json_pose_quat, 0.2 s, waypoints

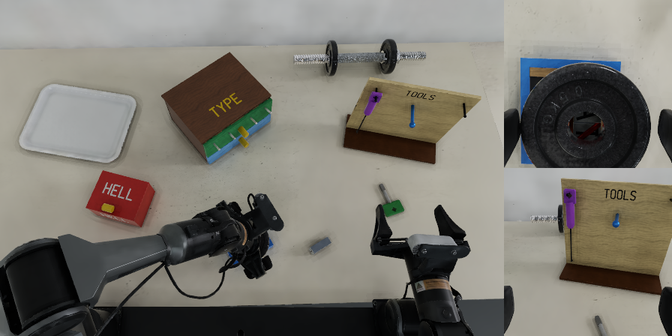R 181 -308 188, 97 -4 -26, -4 -100 1, 105. L 163 -6 65, 12 -22 -97, -88 -47 0, 104. Camera -1 -4 865, 38 -2 -92, -3 -100 1
{"right": {"position": [0.181, -0.308, 0.188], "rotation": [0.015, 0.793, -0.015, 0.609], "gripper": 0.105}, "left": {"position": [0.163, -0.006, 0.065], "rotation": [0.064, 0.850, -0.512, 0.110], "gripper": 0.104}}

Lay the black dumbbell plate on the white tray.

{"left": {"position": [0.164, -0.004, 0.063], "rotation": [0.064, 0.851, -0.509, 0.112], "gripper": 0.102}}
